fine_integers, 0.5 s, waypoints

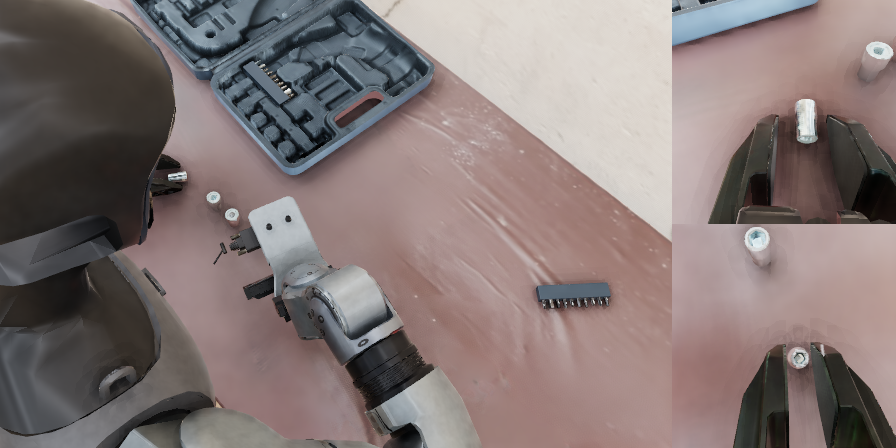R 189 34 26, 17 54 -83, 95 -31 0, 12. L 167 238 9, 75 -48 -46, -54 -84 1, 27. Camera 39 -212 710, 30 34 -89, 75 -67 0
18870,3410,2617,-21931,-15918,-6711,1210,16739,23782,899,23657,-6823,14288,2740

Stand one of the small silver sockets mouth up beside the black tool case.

18766,3566,2528,-21863,-15933,-6807,0,16755,23614,819,23503,-6938,14375,2774
